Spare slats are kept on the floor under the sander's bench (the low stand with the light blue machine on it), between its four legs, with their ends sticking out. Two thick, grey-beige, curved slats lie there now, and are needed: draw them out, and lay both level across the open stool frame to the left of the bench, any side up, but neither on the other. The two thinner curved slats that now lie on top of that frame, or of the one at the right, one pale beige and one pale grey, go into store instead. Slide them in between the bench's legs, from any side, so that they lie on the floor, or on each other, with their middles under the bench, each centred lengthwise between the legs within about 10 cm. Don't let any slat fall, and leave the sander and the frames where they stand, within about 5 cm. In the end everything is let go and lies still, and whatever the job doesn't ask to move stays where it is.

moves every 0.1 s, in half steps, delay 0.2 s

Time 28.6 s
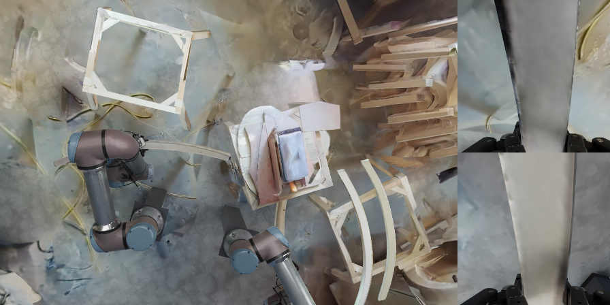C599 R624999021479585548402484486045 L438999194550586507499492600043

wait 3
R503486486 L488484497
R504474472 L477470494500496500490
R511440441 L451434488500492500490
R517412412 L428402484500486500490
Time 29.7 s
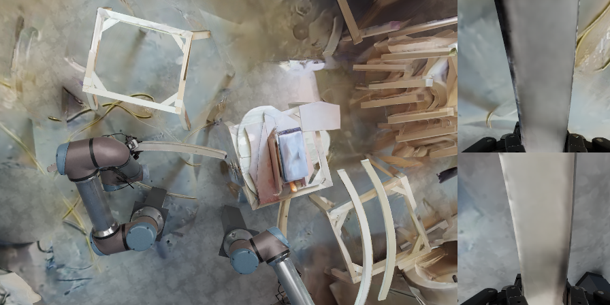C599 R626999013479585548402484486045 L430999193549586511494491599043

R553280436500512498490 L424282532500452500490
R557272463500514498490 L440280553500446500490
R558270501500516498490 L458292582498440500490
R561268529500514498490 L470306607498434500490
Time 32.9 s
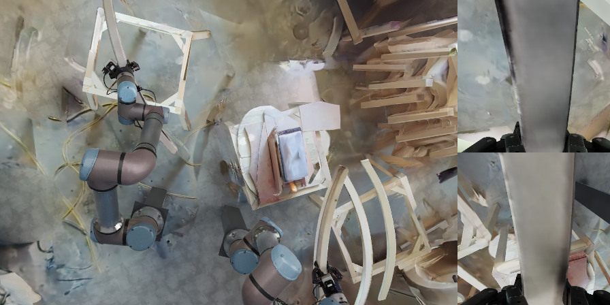C599 R642915069490586550401487501045 L419978295480587546405495468043

L500504504
hold
hold
hold
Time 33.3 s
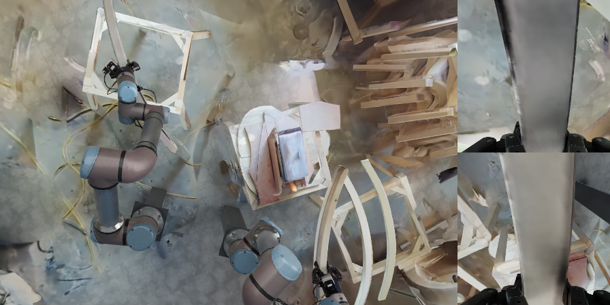C599 R642915068489586551401487501045 L419979296480587546405495468043

hold
hold
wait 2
R495492518500498498490 L500500498500500500540
R491486539 L500500498500500500540
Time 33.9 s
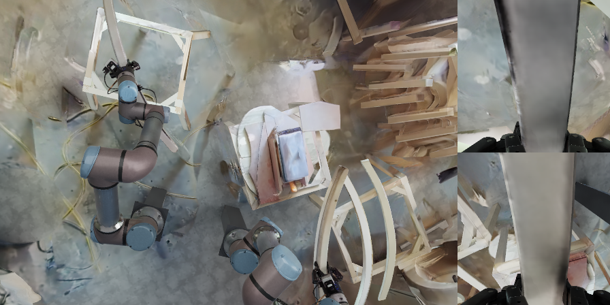C599 R642915068489586550401487501045 L419979296480586546405495468043

R481472584 L500500498500500500540
R468462623500496498490 L500500498500500500540
R453456664500494498490 L500482498498500500540
R439452695500492498490 L498466496498500500528
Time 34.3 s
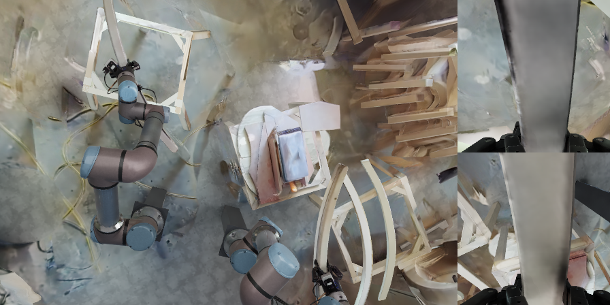C599 R641914071490586550401488501045 L419979296480586546405495468043

R425458715500490498490 L493432493498502500512
R416462725500490498490 L487402487498502500505
R404472730500490498490 L470366472498504500505
R398480731502490498490 L452336458
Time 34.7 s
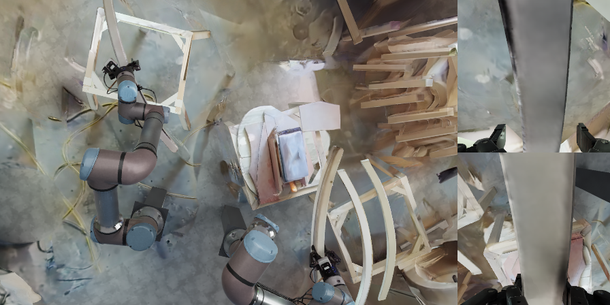C599 R635907094489586550401489498045 L419975296480587546405495468084

R388488728502488498490 L429324437498506498500
R384494726502488498490 L411320421496508496500
R373502721502488498490 L392330402496510494500
R367508717502488498490 L379340389496510494500
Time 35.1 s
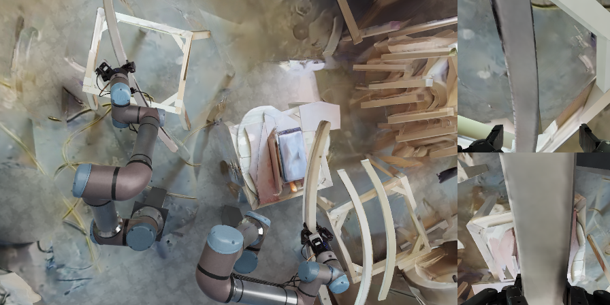C599 R624905121488586549401490494045 L415957292481587546405495470087

R356514710502490498490 L366358378496512494500
R348518705502490498490 L357372369494512494500
R339522697502490498490 L349392362494512494500
R331526692502490498490 L344408354494514494500
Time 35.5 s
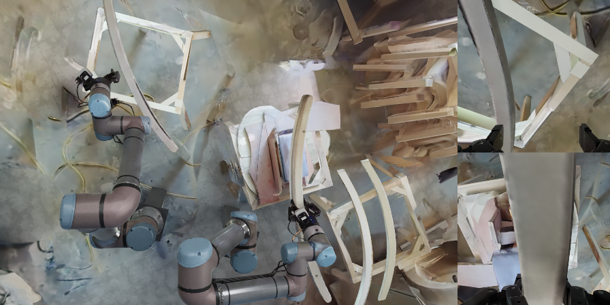C599 R611905144487586549401491490045 L403940282484588545404496474087

R324532685502492500490 L344428356494514494500
R318536679502492500490 L348444358494514494500
R313540673500492500490 L370462378494512494500
R311544670500492500490 L394474398496508496500
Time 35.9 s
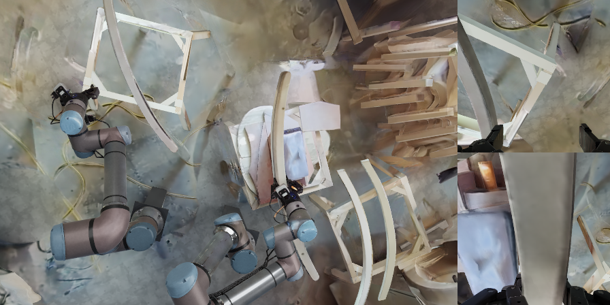C599 R590908171485586548401492485045 L382926263489589543402498480087

R309548666500492498490 L428486429496506496500
R306552664502494498490 L454492455
R306554662502494498490 L476496476
R306558660502494498490 L487498487
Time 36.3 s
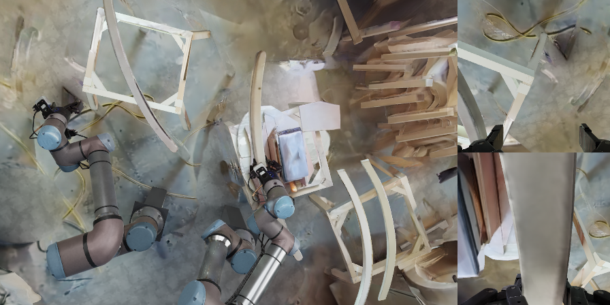C599 R568914191484587547402492482045 L369922251493590542401500484087

R306562658502494498490 L494498494
R306564658502494498490 L496498498
R306566658
R306568658502494500490
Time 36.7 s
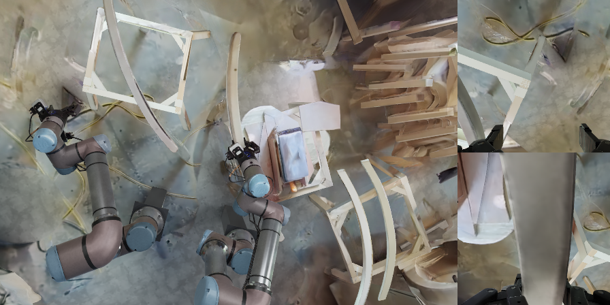C599 R546920211484587547402493480045 L367922249494591541401500485087

R306568656
R306566656502494500490
R306564656
R306562658502494498490
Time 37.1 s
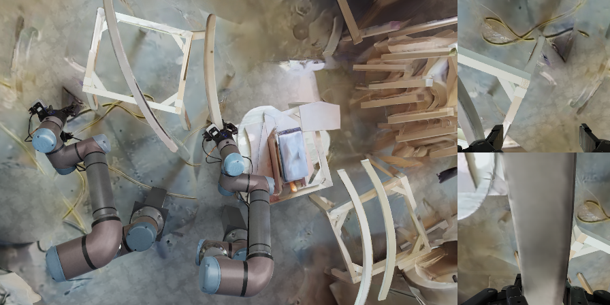C599 R527927227483587547403493478045 L367922249494591541401500485087

R304558658
R304554658
R304550656500494498490
R304546656
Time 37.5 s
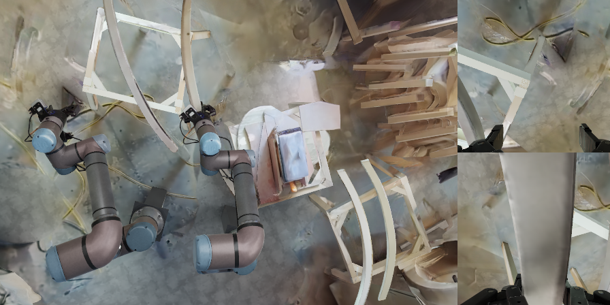C599 R501935249483587547403494475045 L366922249494591541401500485087

R306552656
R310562654500494500490
R325594644
R340622635
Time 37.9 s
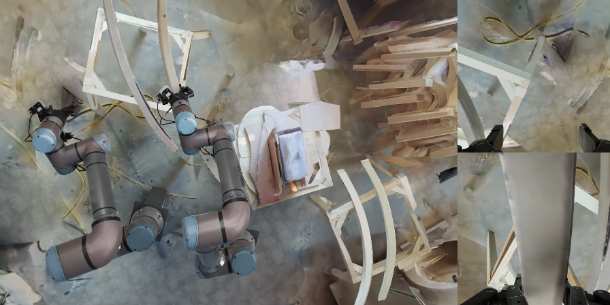C599 R478941268482587546404494474045 L367922249494591541401500484087

R371652613
R399670592
R431660566
R454646546
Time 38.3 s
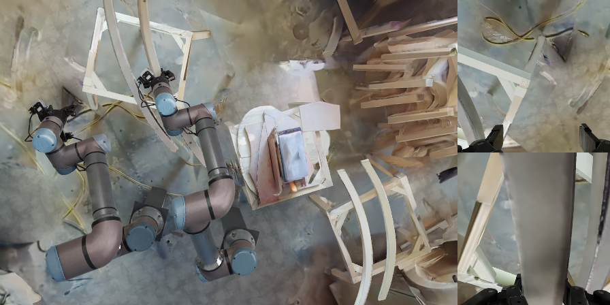C599 R459954285481587546404494472045 L367922249494591541401500484087

R470616530
R481592520
R489562511
R493538507
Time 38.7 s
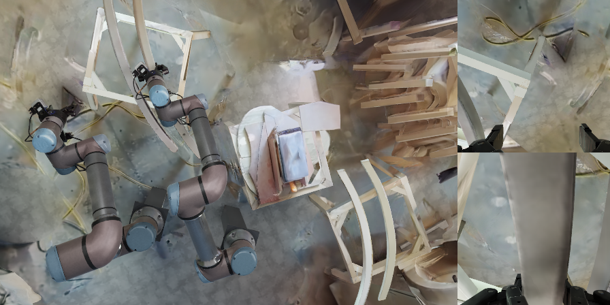C599 R453972292481587546404494472045 L367922249494591541401500484087

R494520504
R496510502
R496504500
R496502500
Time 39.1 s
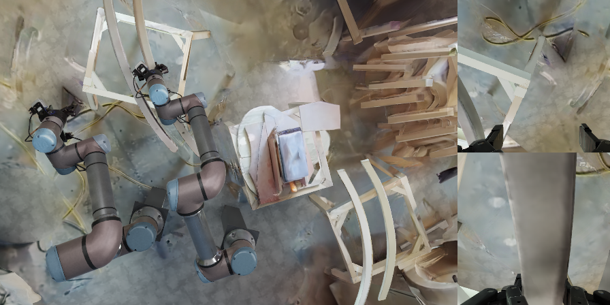C599 R452978293481587546404494472045 L367922249494591541401500484087

hold
hold
hold
hold
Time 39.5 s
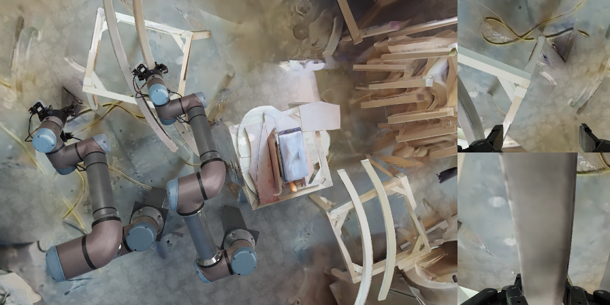C599 R452978293481587546404494472045 L367922249494591541401500485087

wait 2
R500500498500498500540
R500500498500498500540
R500500498500498500540
R502500500500500498540
R504486500500500498536
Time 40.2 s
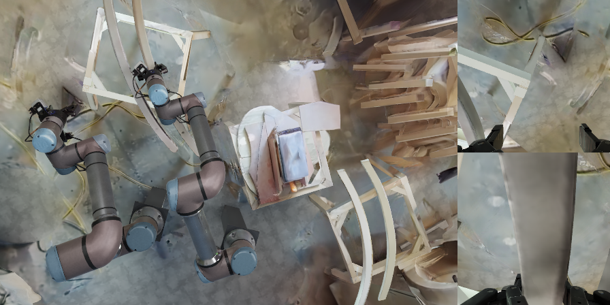C599 R451978293481587546404494471048 L367922249494591541401500485087

R504472500500500498522
R506440498500500500507
R508412495
R525374482
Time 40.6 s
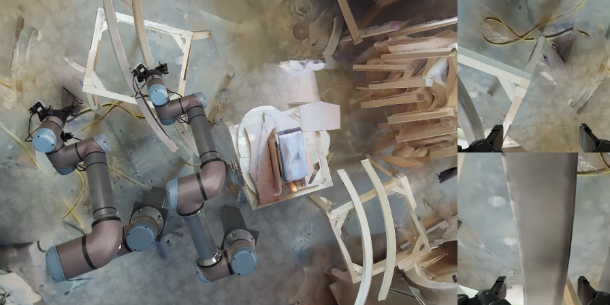C599 R451977293481587546404495471086 L367922249494591541401500485087

R542344471
R578336446502502500500
R606336423
R636362399
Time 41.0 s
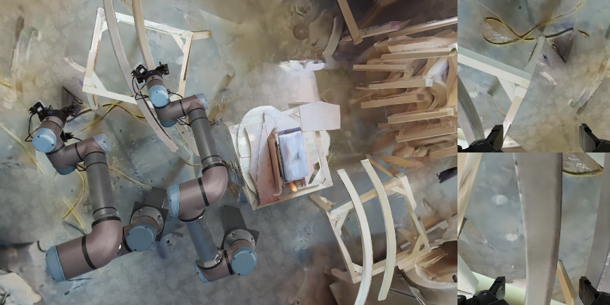C599 R453964291481587546405495471087 L367922249494591541401500485087

R657384383502504500500
R672412370
R682430361504504500500
R685442357504504500500
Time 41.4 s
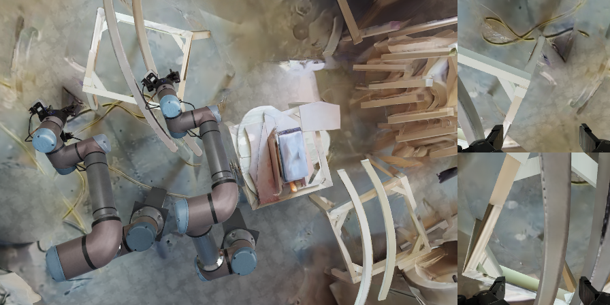C599 R468947280481586547404495471087 L367922249494591541401500485087

R687446355504504500500
R687448355
R687446355504504500500
R687444355
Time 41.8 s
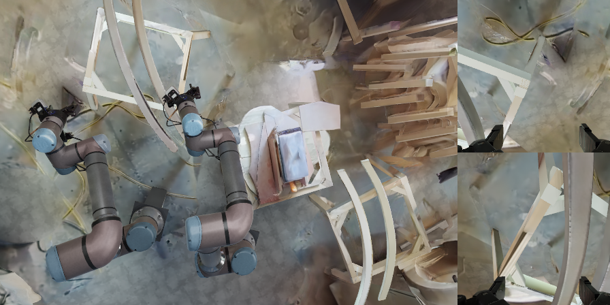C599 R487940265482586548404495472087 L367922249494591541401500485087

R687442355504504500500
R687442357
R687442357504504502500
R687442357
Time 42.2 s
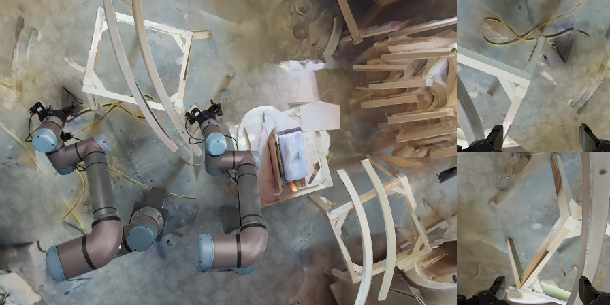C599 R512932246483585550404496474087 L367922249494591541401500485087

R685444357504504502500
R685446357
R685448357504504500500
R687450357
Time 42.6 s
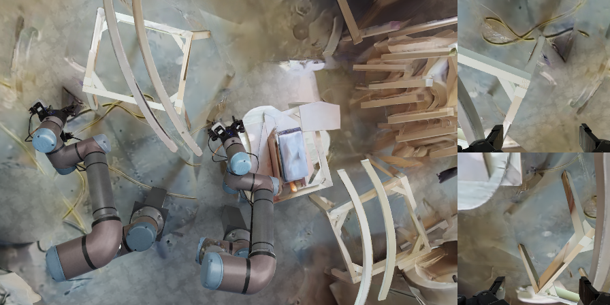C599 R532926231483584551403496474087 L367922249494591541401500485087

R687454357504506500500
R678460363
R668466370
R638474395
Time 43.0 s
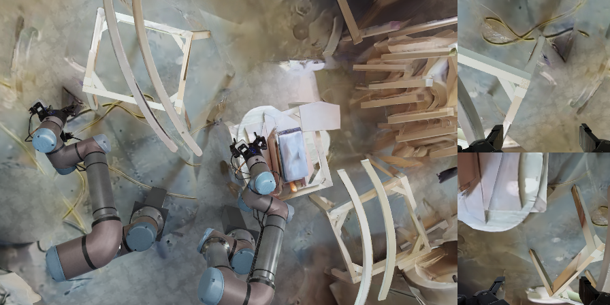C599 R558918212484584553403496476087 L367922249494591541401500485087

R612480415
R576488442
R547494464
R526496480
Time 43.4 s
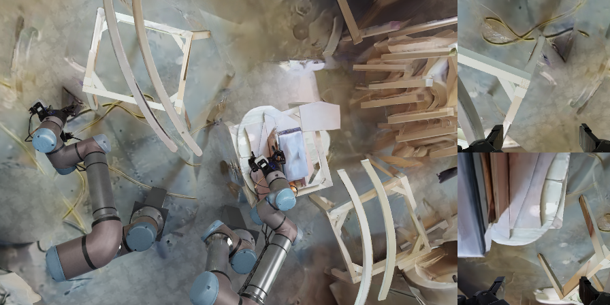C599 R575915199484583553403497477087 L367922249494591541401500485087

R513498491
R506500496
R504500498
hold
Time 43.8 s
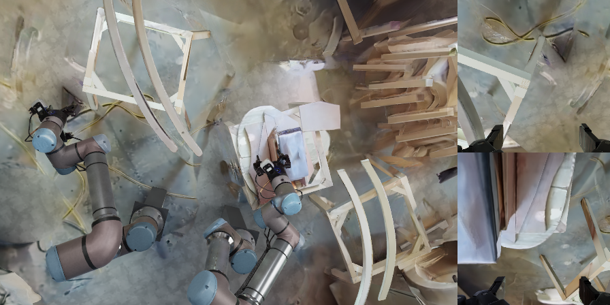C599 R579914196484583554403497477087 L367922249494591541401500485087

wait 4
R517502491
R537506481502502500500
R573502454
R603498432
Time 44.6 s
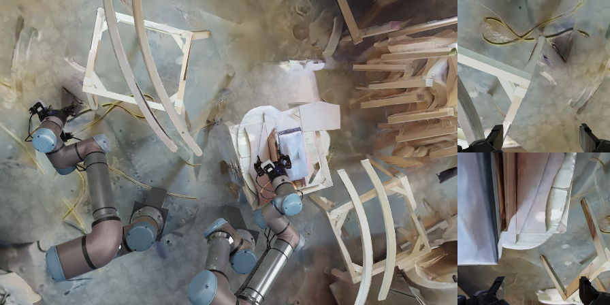C599 R580914195485583554403496478087 L367922249494591541401500485087

R637496405504502500500
R661496385
R678498373506502500500
R688500367506502500500
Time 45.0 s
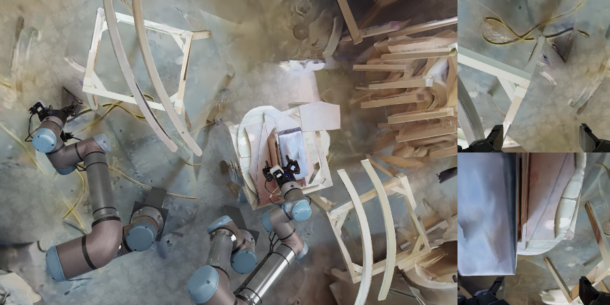C599 R592915188485583554402496478087 L367922249494591541401500485087

R694506362506504500500
R695510360506504500500
R697518360506504500500
R697522360506502500500
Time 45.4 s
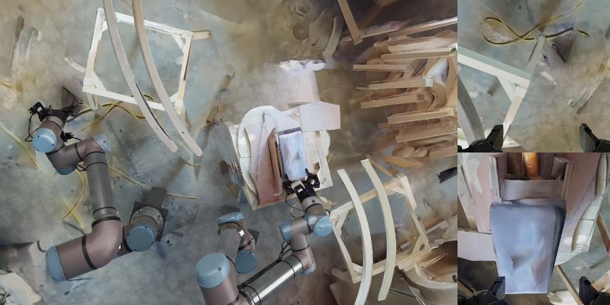C599 R614915172486582556402497479087 L367922249494591541401500485087

R699528360506502500500
R699534360506502500500
R699538360506502500500
R698542362506502500500
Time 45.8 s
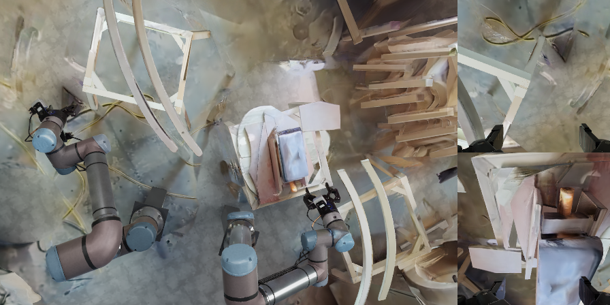C599 R638917156486580558402498480087 L367922249494591541401500485087

R698546362506502500500
R698548362506502500500
R698552362506502500500
R698552362506502500500
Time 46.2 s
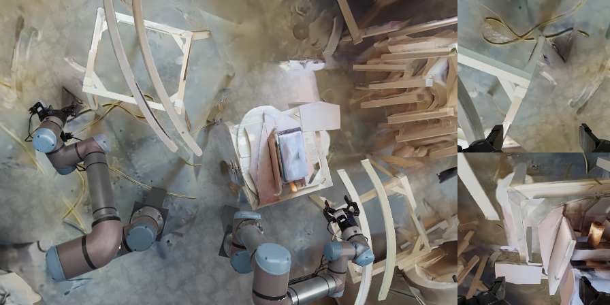C599 R662922140487579560402498481087 L367922249494591541401500485087

R698554364506502502500
R698554364506504502500
R698554364506504502500
R698556364506504500500
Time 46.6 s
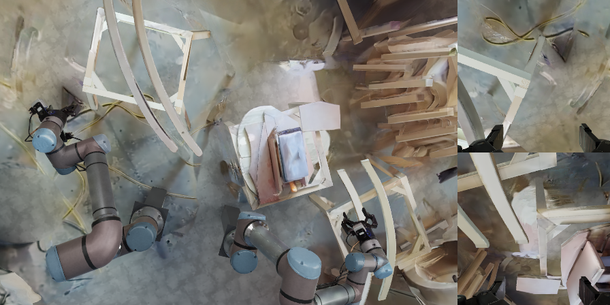C599 R685927124488577562402499482087 L367922249494591541401500485087

R698554364506502500500
R696554364506502500500
R696554364506502500500
R696552364506502500500
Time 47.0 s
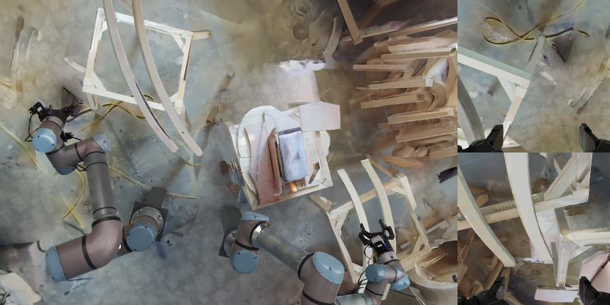C599 R709934107488576564401499484087 L367922249494591541401500485087

R696556366508502499500
R694560368508502499500
R681574381506502500500
R664586395
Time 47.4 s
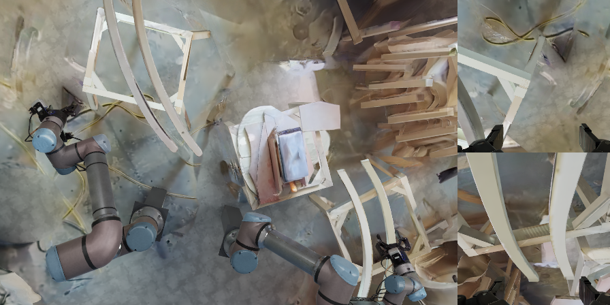C599 R733940091489574567401499485087 L367922249494591541401500485087

R623588426
R587588453504502500500
R550566476
R527546488
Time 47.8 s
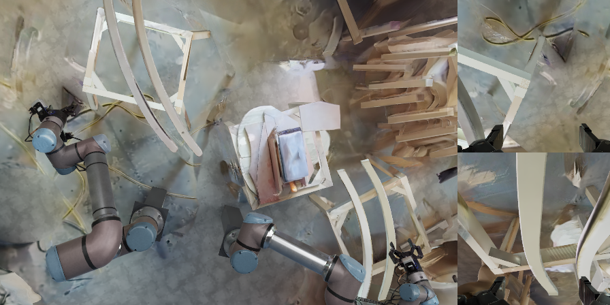C599 R753949078490573568401500485087 L367922249494591541401500485087

R514528495
R506516498
R502508498
R502506500
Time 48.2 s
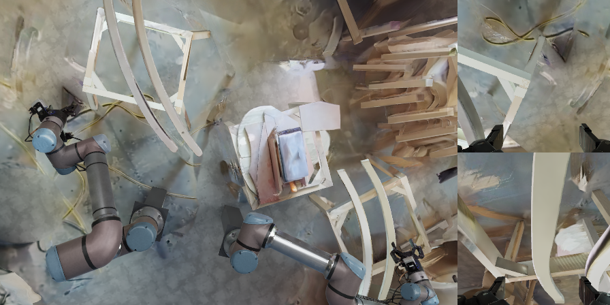C599 R758955076490572569401500486087 L367922249494591541401500485087

hold
hold
hold
hold
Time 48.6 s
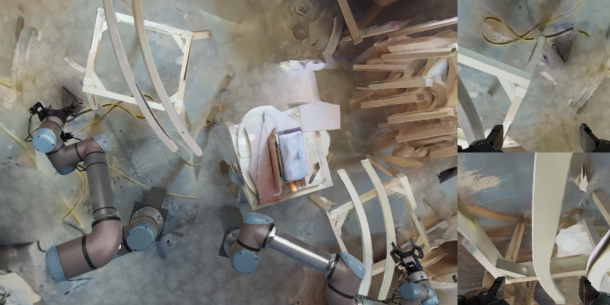C599 R758956076490572569401500486087 L367922249494591541401500485087

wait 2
R496516502
R494534504
R491572509
R489606511
R489622515
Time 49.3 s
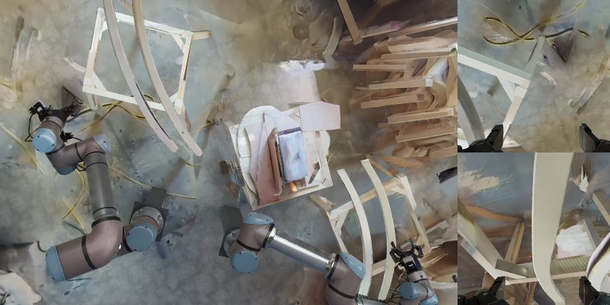C599 R758957076490572569401500486087 L367922249494591541401500485087

R491626515
R493612515498500502460
R495596512498500502460
R497566510498500500460
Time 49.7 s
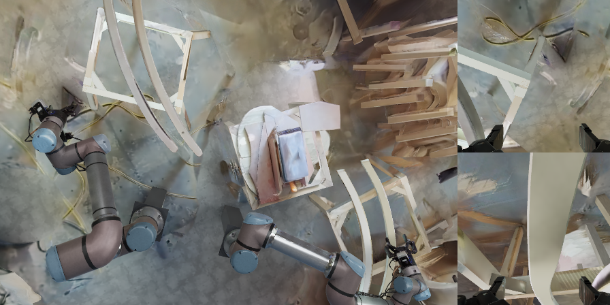C599 R757970077490572569401500486087 L367922249494591541401500485087

R498542506
R498524504500500500460
R498512504500500500460
R498506504500500500460
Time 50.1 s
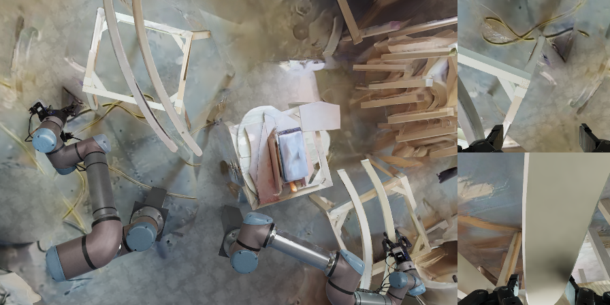C599 R757979078490572569401500486053 L367922249494591541401500485087

R498504504500500500460
R498502502500500500460
R498502502500500500460
R498486502500500500460
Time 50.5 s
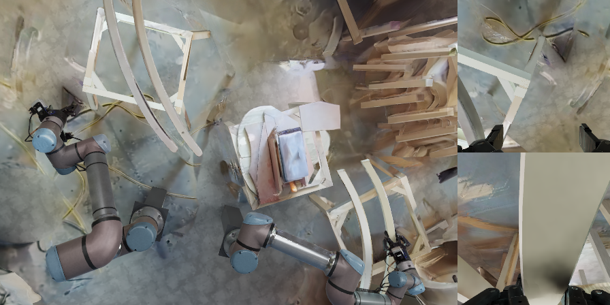C599 R757980078490572569401500486041 L367922249494591541401500485087

R496470502
R488436503
R480402502
R460372499
